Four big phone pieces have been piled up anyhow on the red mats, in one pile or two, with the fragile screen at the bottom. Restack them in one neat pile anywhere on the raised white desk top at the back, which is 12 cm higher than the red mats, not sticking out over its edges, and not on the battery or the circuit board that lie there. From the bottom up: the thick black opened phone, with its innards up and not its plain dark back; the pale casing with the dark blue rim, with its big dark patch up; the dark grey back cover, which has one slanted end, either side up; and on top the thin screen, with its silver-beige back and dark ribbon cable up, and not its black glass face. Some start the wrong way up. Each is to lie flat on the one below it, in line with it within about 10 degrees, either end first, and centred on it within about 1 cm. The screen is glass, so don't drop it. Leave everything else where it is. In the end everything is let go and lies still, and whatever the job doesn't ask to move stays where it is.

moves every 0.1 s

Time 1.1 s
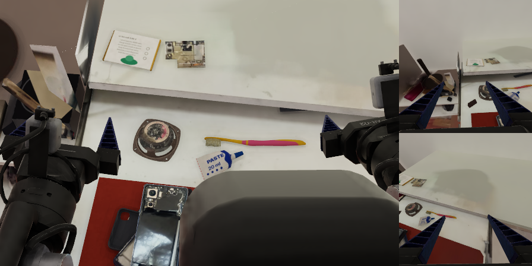C562 R558723382486557581598498518104e571719276 L451723381514526596599502485104e437718251

L497502500497500500500
L494504500493499501500
L487504500487499501500
L482506500482498502500e463495534
L477506501479498503500e457491546
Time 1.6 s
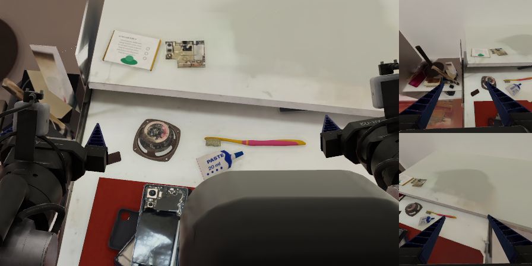C562 R558723382486557581598498518104e571719276 L445728380511549587599500487104e429717261

L477508500476499504500
L479506501480498502500
L483504502484498502500
L489505501489499501500
L493501503494499500500
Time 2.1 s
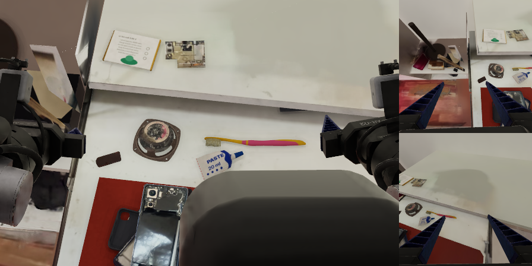C562 R558723382486557581598498518104e571719276 L436731379507573568599500490104e419712280

L496502501496499500500
hold
hold
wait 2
R496500501e500500501
R486498503500498503500e499500505
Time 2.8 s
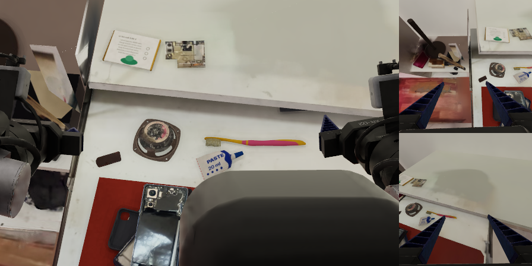C562 R557723382485557581598499519104e571719277 L436731380507574566600500490104e418711282

R471496506500496507500e498499510
R457494507499494509500e497498515
R443492506498492511500e495497521
R433490504497490513500e494496524
R424489499495489513500e493494527
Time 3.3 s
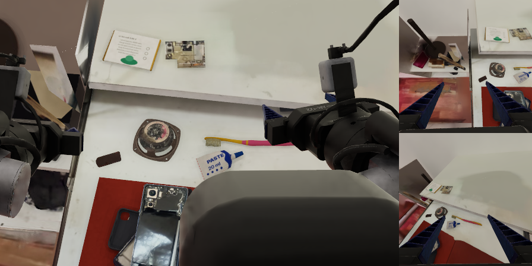C562 R529719385464555575593520530104e568718286 L436731380507574566600500490104e418711282

R418488493493488513500e492492531
R413489485492486512500e491490532
R413491477490486510500e490488533
R415494468488486508500e488485534
R421499460487487504500e487482534
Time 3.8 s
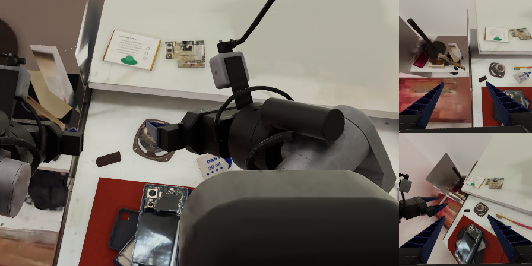C562 R484714373437557553578546543104e563712303 L436731380507574566600500490104e418711282

R430505455486488500500e486480534
R440512451485489497500e485477533
R453520451485492493500e485476531
R466526453486494489500e485474529
R478531458488497486500e485472527
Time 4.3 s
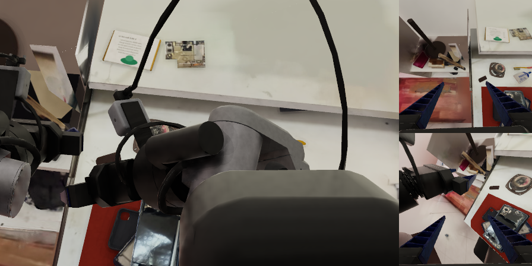C562 R458723347438574525576551540104e555699319 L436731380507574566600500490104e418711282

R491535466490501484500e485471524
R503537474492505483500e486471521
R513537484494508482500e487470519
R520535494497509481500e486470517
R525530504500511482500e487471514
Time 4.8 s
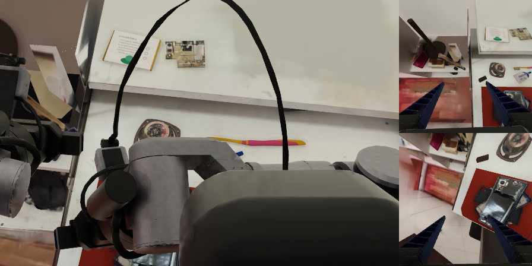C562 R462742337467592520593529522104e548684329 L436731380507574566600500490104e418711282

R528525511501513484500e488473511
R530521516503514485500e490475509
R530516520505514487500e490477507
R528510520505512489500e492479506
R525506520505511491500e493482504
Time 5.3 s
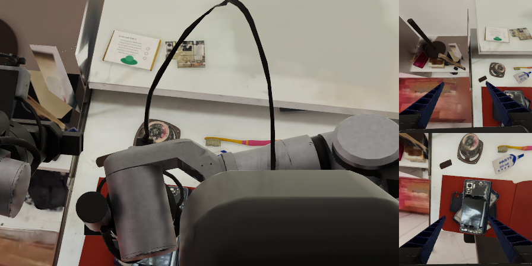C562 R477750344495596529600506498104e544673333 L436731380507574566600500490104e418711282

R520503519505510493500e494486503
R515502514504507495500e495490502
R509501509503504497500e497494501
R504500504e498498500
hold
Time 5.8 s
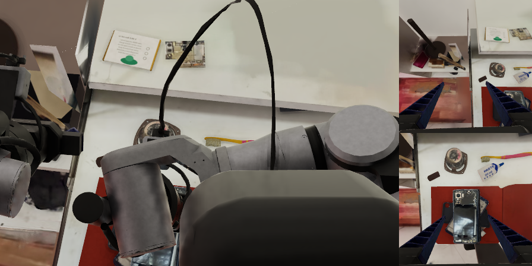C562 R482751349503594534599500490104e542669334 L436731380507574566600500490104e418711282

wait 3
R500503495
R500506490
R499513483
R499517480
R500518486
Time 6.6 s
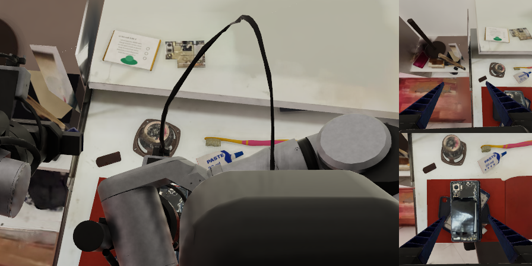C562 R482756343504594534599500489104e541672333 L436731380507574566600500490104e418711282

R500517494
R500514498e496502498
R499511498e495500498
R499505501500500499465
R499502500499500499465
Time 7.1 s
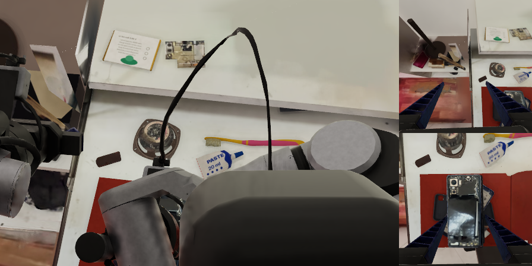C562 R482761343504594534599499489088e540673332 L436731380507574566600500490104e418711282

R500501500499500500479
R500500500500500500485
R500500500500500500485
R499501499500500500485
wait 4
R500493500
R500485500
R507473512 L505502496500502500500
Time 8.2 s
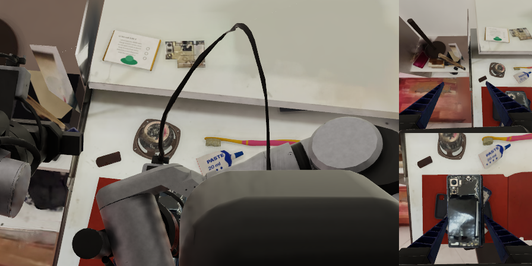C562 R482758343505594533599499489085e541671333 L436732380507574566599500490104e418711282

R514466522 L510505493499504501500
R522460535 L523511484497508501500e495499492
R526458540 L532515478496511501500e495500490
R528458544 L540519472495514502500
R527459542 L546521468495516502500
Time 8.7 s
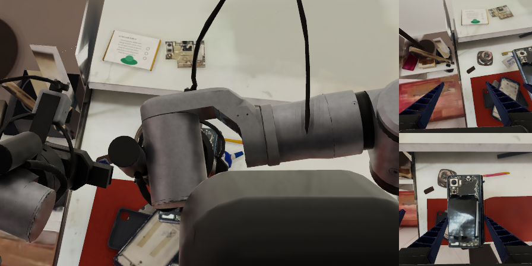C562 R495738361505594533599499490085e555659338 L451738369517579559596501472104e418712278

R530464546 L548522466494517502500
R533469550 L547523467494516502500
R534481552 L545521469495515502500
R535491553500502501490 L544521469495515502500e502501501
R537499553 L537517475496513502495e499499504
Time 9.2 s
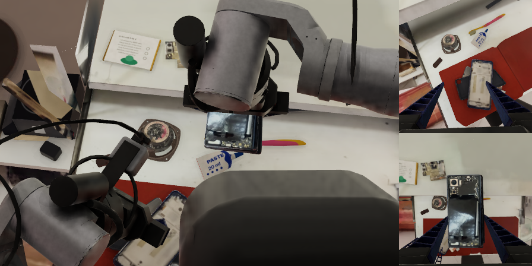C562 R513728387505594533600498490085e566653339 L474750353528585544584500446103e420714276

R538502554 L529513481497511502495
R537503554 L519508488498507501500
R538503554 L513505492498504500500
R532504546 L506502497
R529505539500503501490 L502500499
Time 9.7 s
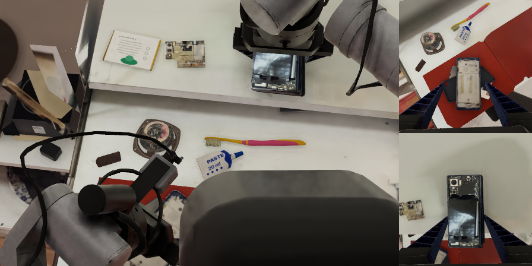C562 R531731412505595532600498490085e563655339 L481753348531587539579499438099e421714277

R516510523 Le493496503
R508515510501503501490 Le492495504
R501514503
R501508501
R500502501
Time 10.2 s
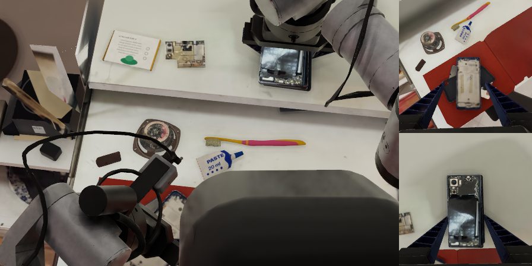C562 R534736417504594533599499488085e557658339 L481753348531587539579499438099e420713278

hold
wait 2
R500502501
R500503501
R500503500
R500500500
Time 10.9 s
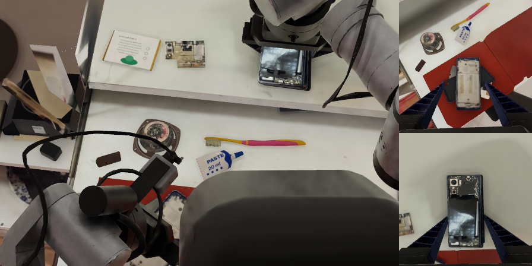C562 R534736417505594533599499488085e556658339 L481753348531587539579499438099e420713278

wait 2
R500499500
R500498500
hold
R500499500500500500520 L502507498
R500499500500500500520 L503513496
R500498500500500500514 L503521494500501501500
R500498500 L504524495
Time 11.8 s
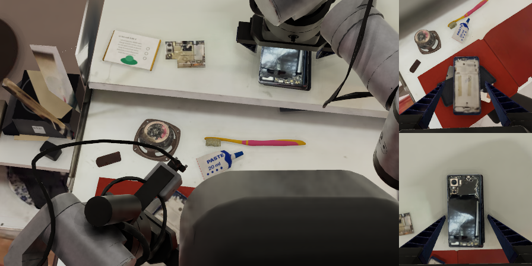C562 R534736417504594533599499488103e556658339 L483757347531586540578500437099e420713276

R500491500 L502521495
R500485500 L499515497
R504483492503500500500 L499508499500500500462
R507489485503500500500 L499503499500500500462
R512491473504497499500 L499501500500500500476
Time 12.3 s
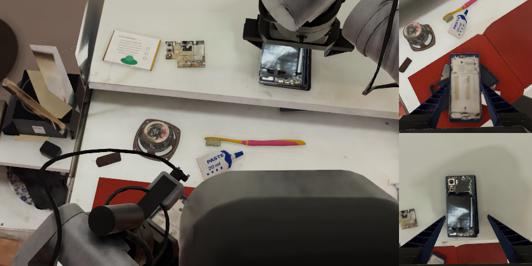C562 R537730413505593537599500486103e570655338 L483763346532586539578500437077e420714273

R516491462507497498500 L499501500499500501485
R513495469506497498500 L499501500499500501485
R514498461507497499500 L499501500500500500485
R523495451510499499500
R527497440510497498500 L499502499
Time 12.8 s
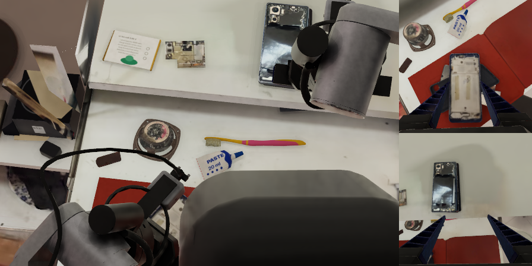C562 R548726393507585552599500487103e597651329 L483763346532586539577500437077e420714273

R524502441511496498500 L499501499
R525507443510497498500 L499501499
R520511452507497499500 L498501499
R516513462506498499500 L498501499
R511510474504499499500 L499501499
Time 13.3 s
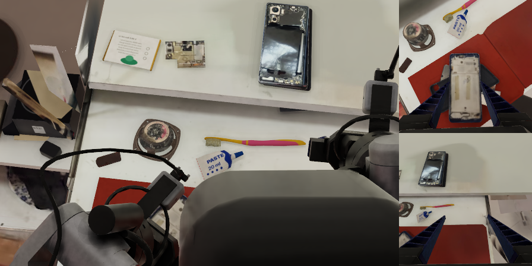C562 R558729372507575565599500490103e613651316 L483763346532586539577500437077e420714273

R507508482502499499500
R504502493
R502502496
hold
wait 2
R499498500499501503500 L499494500
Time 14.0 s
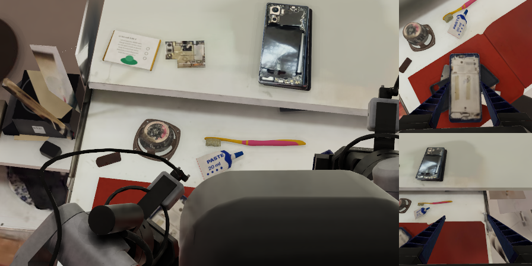C562 R560731367507574567600499491103e615652314 L483763346532586539577500437077e420714273

R496497499498502505500 L499487500
R491494500496503510500 L505478505496495495490
R487492500494504515500 L510473508492491490490
R486488502494505518500 L514473513489488486490
R483487501493505520500 L515476514486485483490
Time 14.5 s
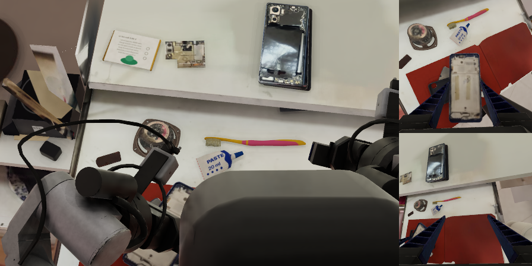C562 R555729365493581558597520484103e618647309 L487754347538587532583482447077e424715280

R483487501492506522500 L514477516485484483490
R483487501492506522500 L514477515485484483490e503495523
R483487501492507522500 L515477515485484482490e498493521
R483487500492507522500 L513478515485485483490
R483487500492506522500 L516478515485484482490
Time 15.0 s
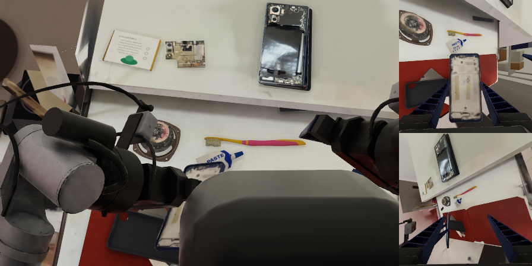C562 R543722364462580546576556466103e623641300 L496741354560578520580441488077e429714290

R483487501491506522500 L516477514485484482490e501496511
R484488501491507522500 L515477513484485482490e495494510
R484488501492507522500 L513478514485485483490
R484489500491507522500 L515477514485484483490
R484489501491507522500 L517477514484484482490
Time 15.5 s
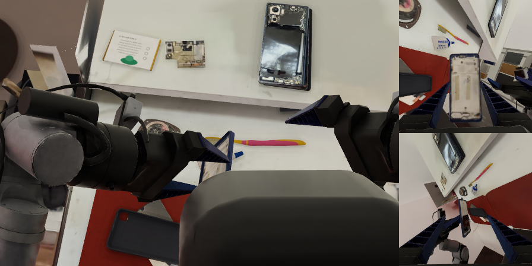C562 R533716362435566539543573448103e625643296 L504730360577561519554422530077e432714293

R484489501491507522496 L516476514484484482490e502501500
R484489500491507522500 L516476514485484482490e499501498
R485489500492506520500 L514480512486486484490
R486490500492506519500 L515480510485486483490
R489492500493505516500 L512482510488488486490
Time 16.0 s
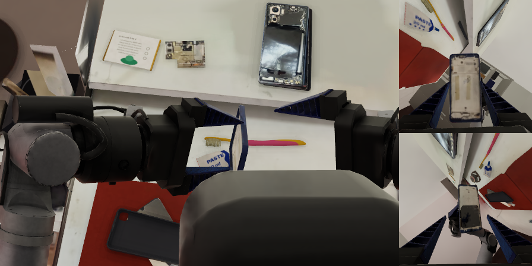C562 R524710362418544538508574433100e626655293 L512719366587542527517424563077e436716291

R491494500495504513500 L509485508491490488490e495501495
R494495501497502509500 L506489507494493492490e487498497
R496497500498501506500 L504495502496497496490
R499498501 L503495501498498498490
L501497501
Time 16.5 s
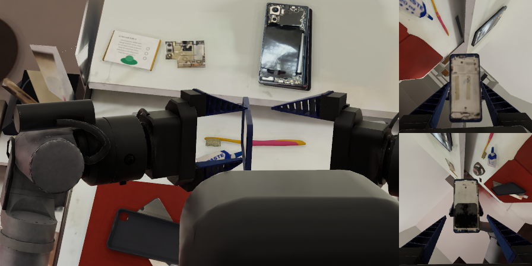C562 R521708361415535538497571430100e626663291 L514715368588536532503429571077e435716289

hold
hold
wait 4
R495502503
R491504505
R486507508
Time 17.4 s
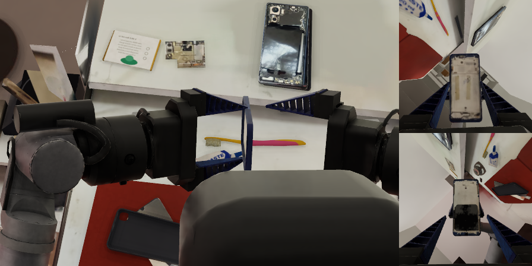C562 R519710363414535538497571430100e625664293 L514715368588536532503429571077e435716289

R483509510499500501500
R486507508
R491505506
R495502503500500500461
R498500501500500500461
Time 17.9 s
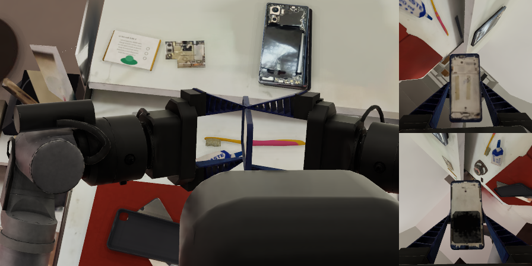C562 R514712365414534538497570429081e622668298 L514715368588536532503429571077e435716289

R500500501500500499476
R500500501500500500485
R500500500501500500485
R500500500500500500485
hold
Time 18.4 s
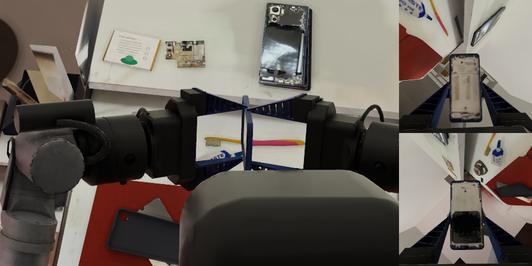C562 R514712366414534538497570429076e622668298 L514715368588536532503429571077e435716289

hold
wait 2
L500500499500501500523
L500500499500501500523
L499500501500499500516
L498500501e486496500
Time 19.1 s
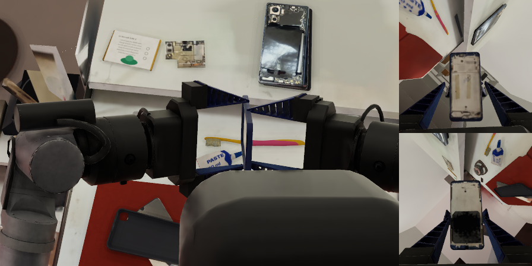C562 R513712366414534538497570429076e622667299 L514714368588535532503429570098e434715290

R501501500502498497490 L492498499e480494499
R501501501503496495490 L486498496
R501501503506492490490 L473496496503501505500
R501503503508488485490 L460497496506503510500
R502502505510485482490 L460503503510505517500
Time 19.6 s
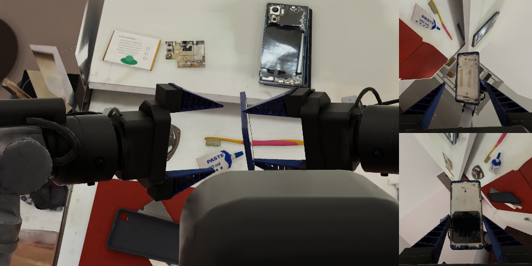C562 R514713366416547529521575438076e620660305 L502713365585543530514426565098e423711290

R502503505511484480490 L465509508513506522500
R503503507512484479490 L467510510515507524500
R502502506512483480490 L468511508515508525500
R501502506511483480490 L468511509514508525500
R501502506511483480490 L468511509514507524500
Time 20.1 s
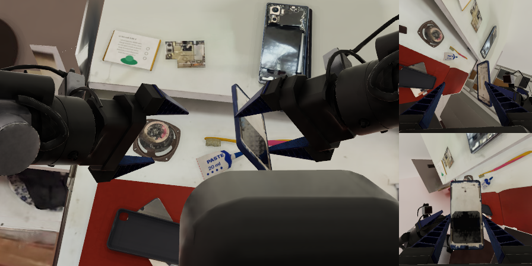C562 R516716369432572518564569467076e612649317 L485719370564568534556427540098e412701297

R503502510512484479490 L467511509515507524500
R505504515512486478490 L468511508514508524500
R510506531512491477490 L468510508514508524500
R516509545512496476490 L468510508514508524500
R520510555512501477490 L468511507514508524500
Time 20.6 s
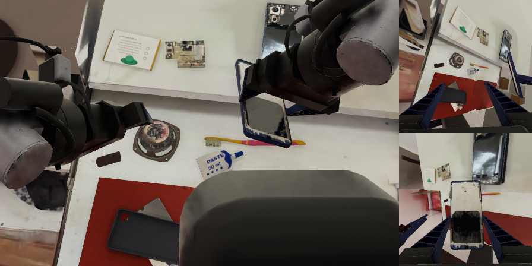C562 R522719385465590526592539492076e596643329 L468725374536580547588453512098e404694297

R521511559512505478490 L468511507514508524500
R522512559512506479490 L469511507514507523500
R521511558511505479490 L470511506513507523500
R519512551509505482490 L476510504511507519500
R517511544508504485490 L480508504509506515500
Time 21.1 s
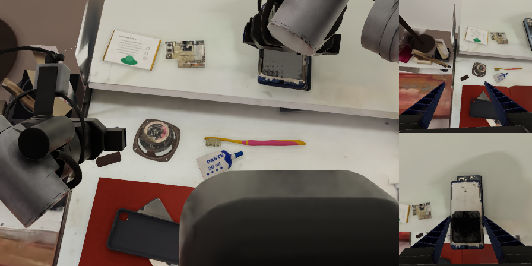C562 R532726414501589546599505489076e575644337 L453730378512576563599491492098e399690293

R512515525505503491490 L486506502506503511500
R505518509502502497490 L491504501503502507500
R502516501 L496502500501501503500
R500511499 L497501501
R499505500
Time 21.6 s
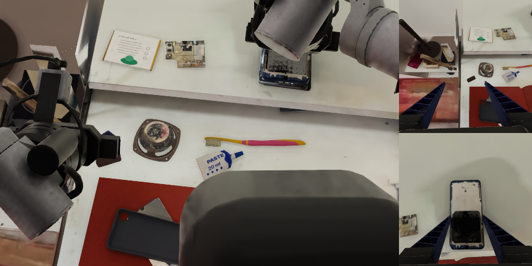C562 R534732418507587548599500487076e569649339 L450731378507575566599500489098e398690291

R499503500
hold
hold
hold
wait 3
R500500499500499500522 L492500501
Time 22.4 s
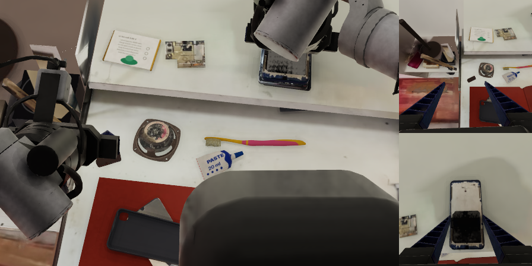C562 R534732418506587549599500487079e569649339 L449731378507574566599500490098e398689290

R500500499500499500522 L485500501
R501500500500500500516 L474499502
R501499500 L468499503
R501493500 L472500503
R500486500 L482500501
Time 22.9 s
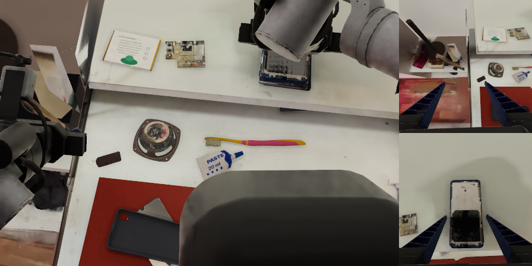C562 R534731418506587548599500487098e570648339 L437731380507574566599500490098e392684285

R490482488500493500500 L493500500
R481483475500486500500 L498500500
R470489461500479500500
R462493453500475500500
R459497449500473500494
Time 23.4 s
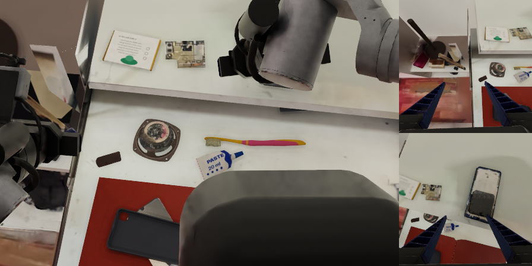C562 R521725401490587548598500520097e578642337 L436732380507574566599500490098e392684284

R460498449501472500494
R462507450500472500495
R463514451500472501500
R466524453500473500500
R469531454500473500500
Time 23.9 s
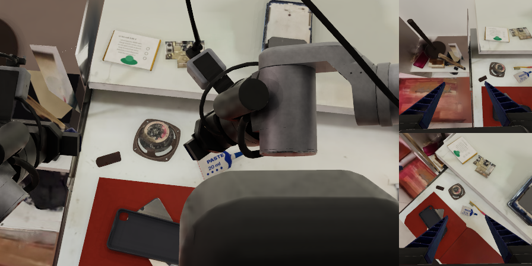C562 R501732376467587538575500566091e580644336 L436731380507574566599500490098e392684284

R469534455499473500500
R470535456499474500500
R471534458500475500500
R473534460500476499500
R477527468500481500500
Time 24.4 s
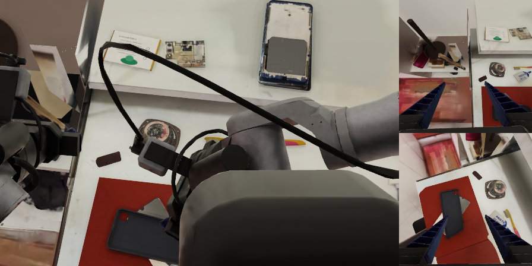C562 R486748356454587520540500592091e573653338 L436731380507574566599500490098e392684284

R482522475500485500500
R489515484500490500500
R493509489500494500500
R498504496500497499500
hold
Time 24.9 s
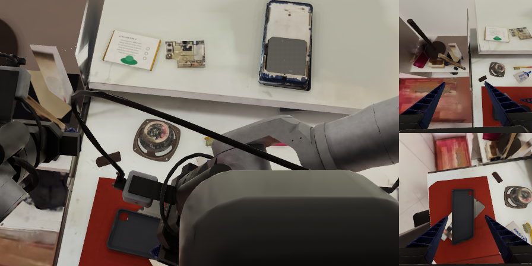C562 R480755348452587511523500597091e568658339 L436731380507574566599500490098e392684284

R500500502
hold
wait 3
R503506497
R505512494
R506519489
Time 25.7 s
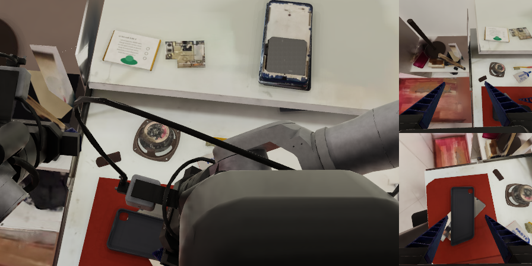C562 R481758347452587512523499597091e568660338 L436731380507574566599500490098e392684284

R506523488
R504520491e506522495
R501515496e504518496
R499506501500501501463
R500501501500500500463
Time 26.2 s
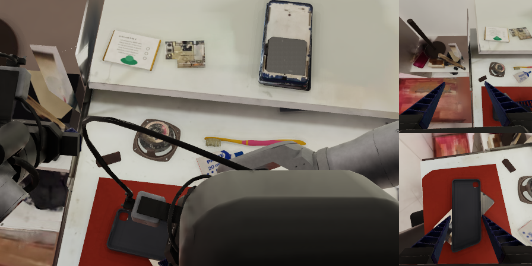C562 R483766344452587512523500597073e570667337 L436731380507574566599500490098e392684284

R500499500500500500477
R500500501500500500486
R500500500500500500486
R500500500500500500486
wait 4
R500493500
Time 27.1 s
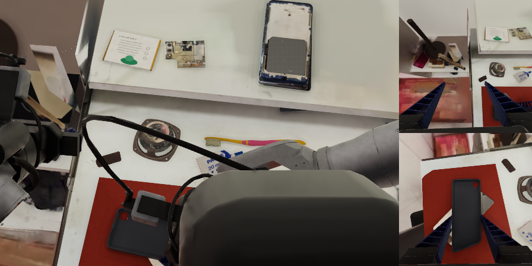C562 R483766344452587512523500597068e570667337 L436731380507574566599500490098e392684284

R500487500
R505475509501505500490
R510467516501511500490
R516460526501517501490
R521457532500521501490
